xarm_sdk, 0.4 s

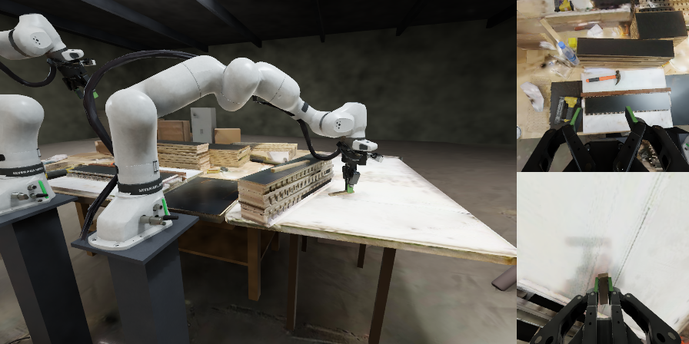R 472 -895 27, -2 -3 -100, -95 -30 2, 21. L 347 332 403, 48 -2 -88, -2 -100 1, 91. Camera -503 -818 355, 91 30 -27, 31 -95 0
right.set_servo_cartesian([471.8, -895.0, 26.9, 178.6, -1.6, -72.7])
right.set_gripper_position(193)
left.set_servo_cartesian([346.8, 331.6, 402.5, 179.0, -28.6, -0.7])
left.set_gripper_position(849)

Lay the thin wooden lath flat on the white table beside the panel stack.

right.set_servo_cartesian([486.3, -876.5, 18.6, 180.1, 0.0, -71.8])
right.set_gripper_position(472)
